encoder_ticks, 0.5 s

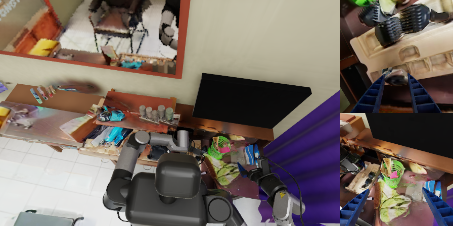R joints 62 -47 -69 -129 57 -57 45, 240 -422 343, 76 29 -59, 35 -94 -1, 102. L joints -86 16 -89 -75 -112 -59 -64, 388 -105 70, 21 -18 -96, -90 35 -26, 41. Camera -85 1 1368, 50 3 -86, 9 -100 2
2750,1509,1265,576,2698,1403,2557,102,1064,2227,1032,1196,773,1378,1319,41

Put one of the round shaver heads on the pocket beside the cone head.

2750,1509,1265,576,2698,1403,2557,102,1081,2205,1020,1233,765,1391,1330,56
